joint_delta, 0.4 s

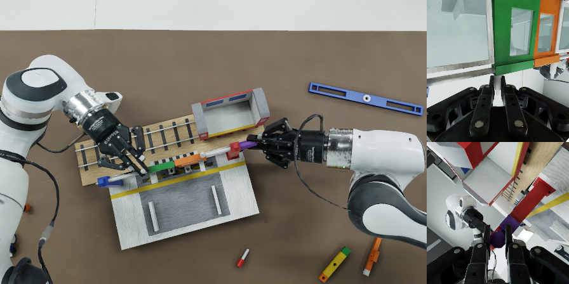R joints 116 -75 -95 -130 -24 161 72, 562 -90 166, 14 91 -39, -73 -17 -66, 19. L joints -17 43 17 -80 -67 49 -41, 493 169 191, -72 -70 -4, 70 -72 4, 12. Camera 454 15 873, 15 -1 -99, 0 -100 1

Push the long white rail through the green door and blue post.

R500500500500500500500481 L521533483515466467454488
